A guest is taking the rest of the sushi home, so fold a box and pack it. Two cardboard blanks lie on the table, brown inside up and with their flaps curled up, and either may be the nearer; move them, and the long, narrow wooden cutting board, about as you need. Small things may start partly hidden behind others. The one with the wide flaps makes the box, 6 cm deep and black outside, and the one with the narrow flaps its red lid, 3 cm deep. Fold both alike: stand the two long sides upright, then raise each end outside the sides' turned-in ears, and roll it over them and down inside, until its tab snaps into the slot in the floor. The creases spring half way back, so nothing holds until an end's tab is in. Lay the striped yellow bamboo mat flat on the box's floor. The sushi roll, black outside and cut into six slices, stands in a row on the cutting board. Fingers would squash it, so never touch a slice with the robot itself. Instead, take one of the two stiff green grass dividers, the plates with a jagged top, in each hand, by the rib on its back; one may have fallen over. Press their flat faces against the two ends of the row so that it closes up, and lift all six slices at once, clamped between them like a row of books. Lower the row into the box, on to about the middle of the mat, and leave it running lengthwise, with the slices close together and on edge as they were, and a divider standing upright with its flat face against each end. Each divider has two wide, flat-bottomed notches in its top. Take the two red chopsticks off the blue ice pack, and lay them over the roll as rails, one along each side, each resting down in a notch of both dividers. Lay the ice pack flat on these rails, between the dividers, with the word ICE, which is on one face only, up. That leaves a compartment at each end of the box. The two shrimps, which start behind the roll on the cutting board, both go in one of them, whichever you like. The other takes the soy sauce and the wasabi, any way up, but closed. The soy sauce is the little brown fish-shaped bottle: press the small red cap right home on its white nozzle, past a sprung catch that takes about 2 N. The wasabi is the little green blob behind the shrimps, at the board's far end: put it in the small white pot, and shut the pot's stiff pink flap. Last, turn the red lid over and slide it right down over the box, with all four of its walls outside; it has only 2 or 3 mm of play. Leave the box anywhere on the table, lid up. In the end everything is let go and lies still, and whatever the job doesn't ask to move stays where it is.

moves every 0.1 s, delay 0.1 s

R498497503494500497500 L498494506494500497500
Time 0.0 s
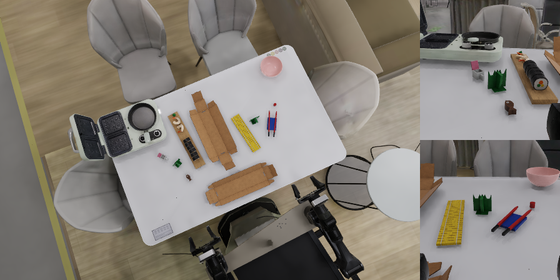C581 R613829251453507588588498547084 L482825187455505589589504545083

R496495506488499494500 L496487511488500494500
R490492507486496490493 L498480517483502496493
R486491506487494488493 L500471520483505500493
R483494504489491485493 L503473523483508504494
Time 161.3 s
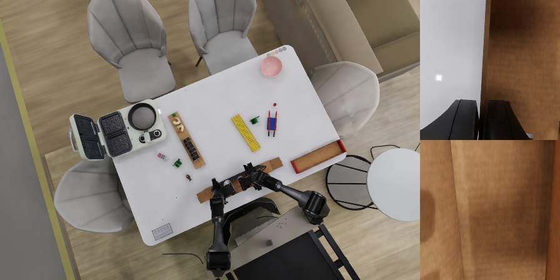C581 R553868255490599504460492591083 L510861243511593535539529413003

R497500496495501500500
R498502495495501499500
R498503494495501499500
R498501494495502500500
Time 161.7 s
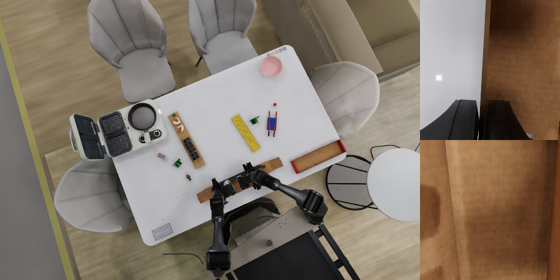C581 R552870256493600502460495591083 L510861243511593535539529413002

R499500494496502501500
R500500494496501501488
R499500494496501501488
R500500493496501501492
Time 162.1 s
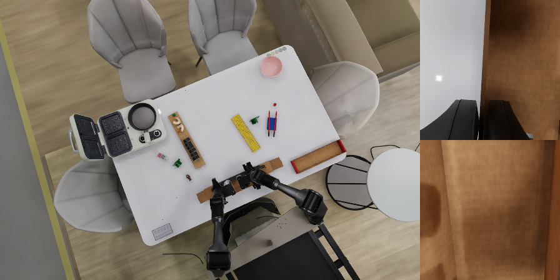C581 R552870256493600502460496591076 L510861243511593535539529412003

R500500492496501501500
R500500492496501501500
R500500492496501500500
R500500492496501500500
R500500492496501500500
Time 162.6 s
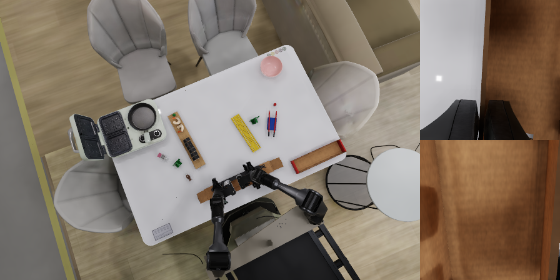C581 R552870256493600502460496592073 L510861243511593535539528412002

R500500493496501500500
R500500493496501500500
R500500493497501500500
R500500493497501500500
R501500493497501500500
R500500493497501500500
R500500493497501500500
R500500493497501500500
R500500493497501500500
R501500493497501500500
R501500493497501500500
R501500494497501500495
R501500494497501500495
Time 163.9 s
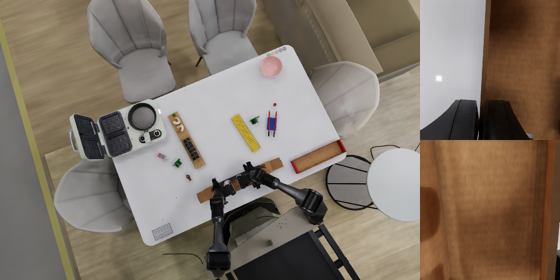C581 R552870256492600501460496592072 L510861243511593535539528412002

R501500493497501500495
R501500493497500500495
R501500493497500499495
R501500492498500499495
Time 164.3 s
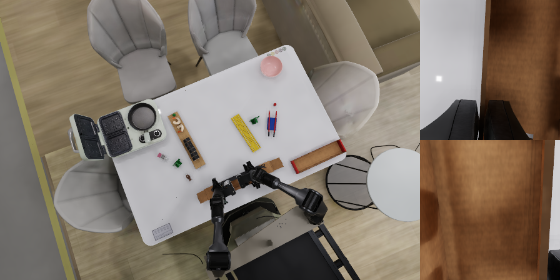C581 R552870257492600501461496592068 L510861243511593535539528412002

R501500492498500499495
R501500492497500499495
R502500492497500499508
R502500492
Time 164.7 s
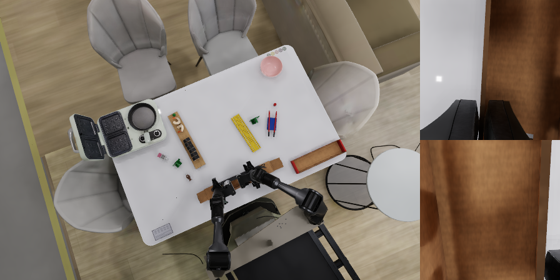C581 R552870257492600501461496592066 L510861243511593535538528412002

R502500492
R501500492
R502500492
R502500492
R501500492
R502500492
R502500492
R501500492
R501500492
R502500492
R502500492
R501500493 L499500501495500497498
R501500494 L499500503489500495498
R501500496497500499500 L499499504485500493498
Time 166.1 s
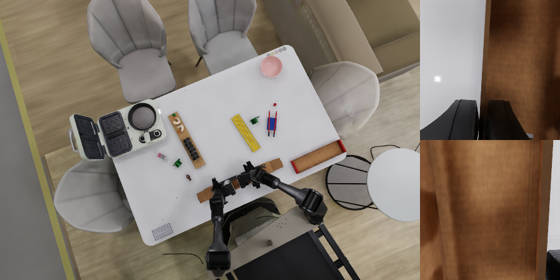C581 R552870257492600501462496592066 L510860244513594533538526411002

R501500498 L499500504484500493498
R501500498 L498500504484500493498
R500500499 L498500503484501493498
L499500502489501495514
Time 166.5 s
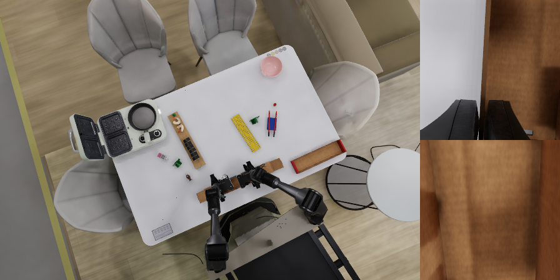C581 R552870257492600499461498592066 L509860245520597516539507408003

L500500500494500497514
L500498500498500499510
L500486505
L500483506504500500500
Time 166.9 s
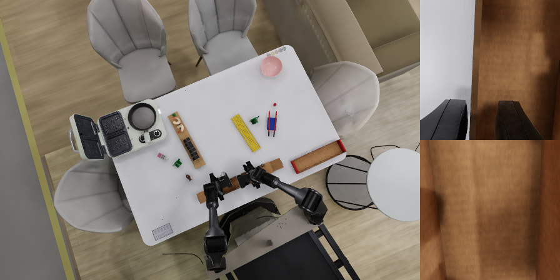C581 R552870256492600498461499592067 L509865244523597505540495408015

L499483506504501500500
L499469506505501501518
L500455506505501503518
L496452503506500504524
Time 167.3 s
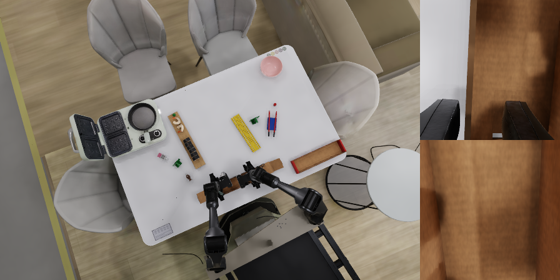C581 R552870256493600498461499592067 L510864243523597503540493409028

L492452501507501504516
L487462494507501503521
L483470490507502502514
L480476486507502502520
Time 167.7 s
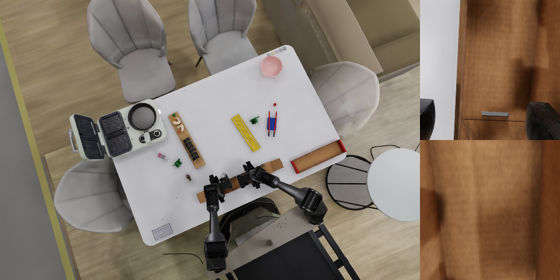C581 R552870256492600498461499592067 L509857241522598503541493409054

L480479484506502502515
L483485484505502502516
R502499505 L484491484504503502510
R502499505 L489500488503503501505
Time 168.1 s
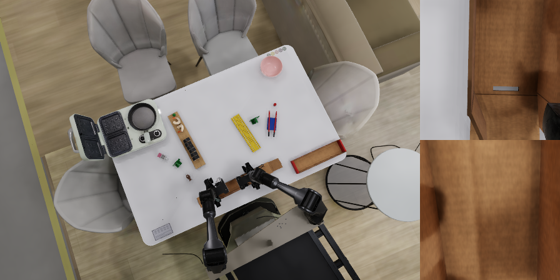C581 R551871254493600497458500591067 L503855236521598507542497409080

R502499505 L493505494503503501500
R502499504 L494509500503503502500
R502499505 L495509499502503502500
R502499505 L494513499501503503500
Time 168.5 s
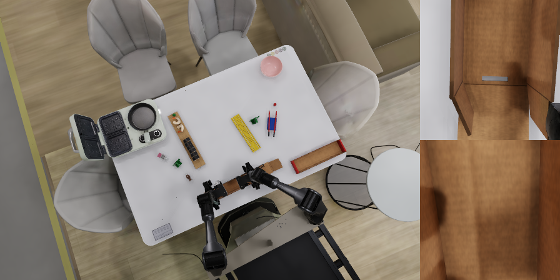C581 R551871255493600497459500591067 L502855234522597508542498409082

R502499504 L494516499501503503500
R502499504 L493518499501503503500
R502499505 L493521499501503503500
R502499504 L492524499500503503500
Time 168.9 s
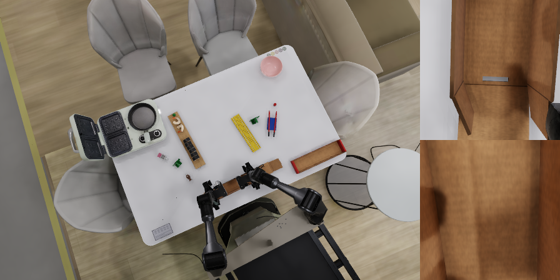C581 R551871255493600497459500591067 L502854233522597509542499409082

R502499504 L492527499500503503500
R502499505 L492526500500503504500
R502499505 L492524500500503504500
R502499504 L492524500500503504500
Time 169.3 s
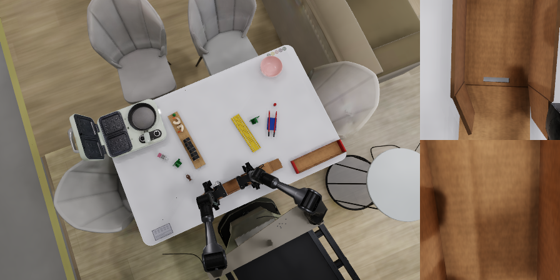C581 R551871255493600497459500591067 L502854234523597510542500409082

R502499504 L492524500500503504500
R502499505 L492524500500503504500
R502499505 L492524500500503504500
R502499504 L492524500500503504500
R502499504 L492524500500503504500
R502499505 L492524500500503504500
R502499505 L492524500500503504500
R502499504 L492524500500503504500
R502498505 L492524500500503504500
R502499505 L492524500500503504500
R502499504 L492524500500503504500
R500500500500500500500 L500500500500500500500
hold
L499501499
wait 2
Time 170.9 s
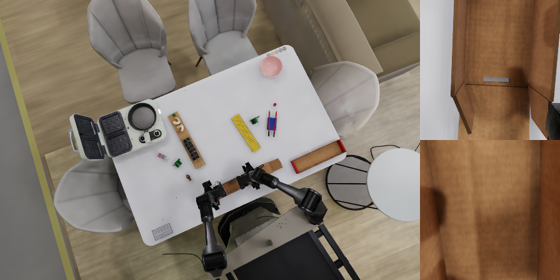C581 R551871255493600497459500591067 L502854233523597510543499410082

L499495500500501502500
L498484497500500504500
L497479496499500505500
L497480498501501504500
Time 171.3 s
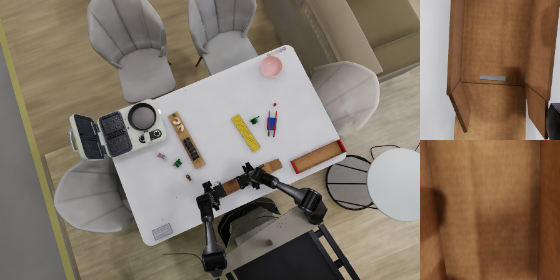C581 R551871255493600496459500591067 L502855232522597507544497410082

L497479503504501503500
L498480508506501502500
L498481508506502502500
L498481508506502502500
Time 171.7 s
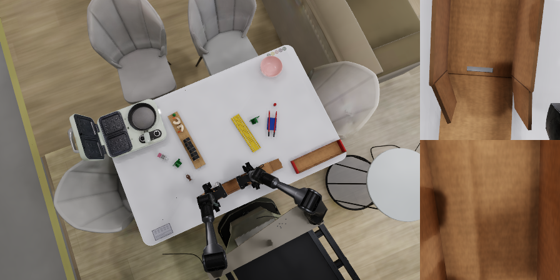C581 R551871255493600496459500591067 L502854230521598504545494411082

L498481508506502502500
L497481509506502503500
L497481509507502503500
L497481509507502502500
L498482508507502502500
L498482508506501502500
L498482508506501502500
L498482508506501502500
L498482508507502502500
L500500500500500500500
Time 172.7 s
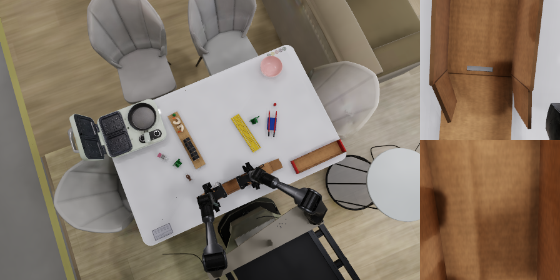C581 R551871255493600496459500591067 L502854230521598504544494411082

L500500500500500500500
hold
L500496502
L500496502
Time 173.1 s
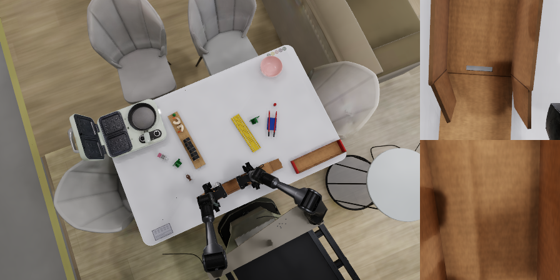C581 R551871255493600496459500591067 L502854230521598504544494411082

L500496502
L498492499
L497489497
L496486495
L495483494
L495485496
L496489498
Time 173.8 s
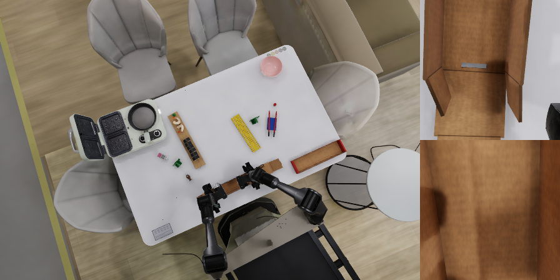C581 R551871255493600496459500591067 L502852229522598503544493411082

L497492499
L497492500
L497492500
L497492500
L497492500
L497492500
L497492500
L497492500
L497492500
L498494500
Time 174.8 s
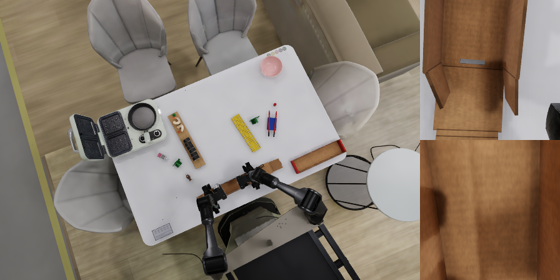C581 R551871255493600496459500591067 L501851228522598503545493411082

L498497501
hold
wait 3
L498507503504501501500
L496515505507502502500
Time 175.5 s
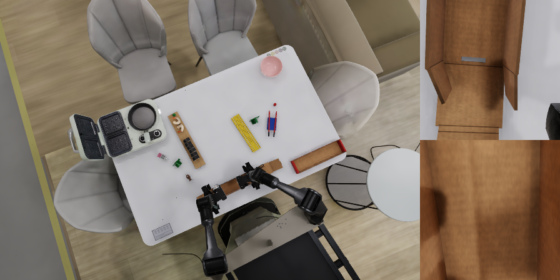C581 R551871255493600496459500591067 L501850228521598504544494410082

L496522506507502502500
L498524507506501502500
L500524506503499501500
L500527505
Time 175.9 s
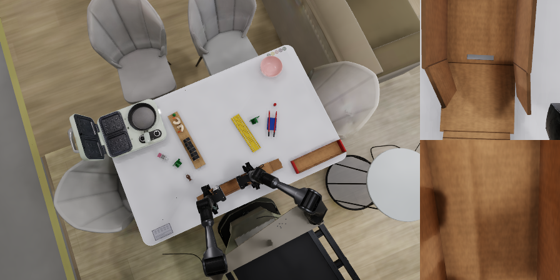C581 R551871255493600496459500591067 L500855228519598509542500409082

L501520504501499499483
L501511504501499499483
L501505505501499499473
L501503504501499499481
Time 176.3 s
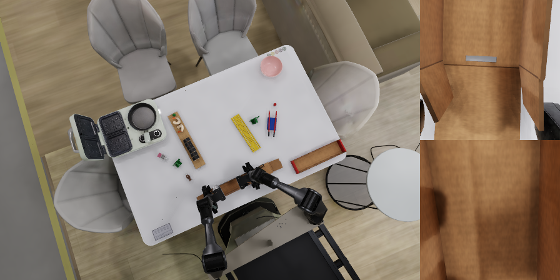C581 R551871255493600496459500591067 L499861228519598509542500409062

L501503504501499499473
L501502505501499500481
L504502506501499500486
L506502507501499500494
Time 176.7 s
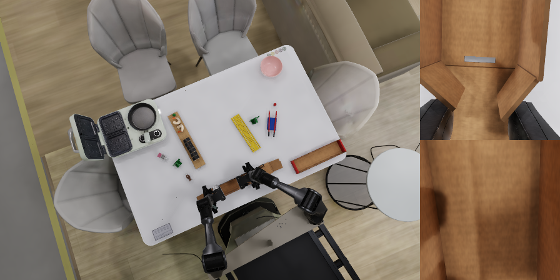C581 R551871255493600496460500591067 L499861228519598509542500409030

L507502508501499500491
L509502509501499500494
L508502509
L506501509
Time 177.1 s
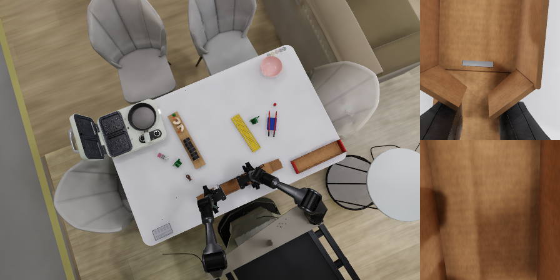C581 R551871255493600496460500592067 L500861228519598509542500409021

L504501508
L504500508
L499487505
L495473503
